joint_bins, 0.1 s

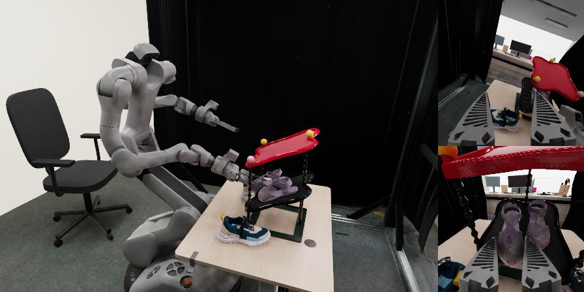R joints -76 -13 -43 -107 18 -23 -35, 551 43 163, 90 19 -39, 21 -98 1, 72. L joints 140 -18 -10 -168 -17 31 -11, 359 269 346, 94 2 -35, 14 -94 31, 119. Camera 780 -1136 786, -32 88 -34, 94 34 0

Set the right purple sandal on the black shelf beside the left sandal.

132 136 128 137 127 130 124 139 128 128 128 128 128 128 128 252
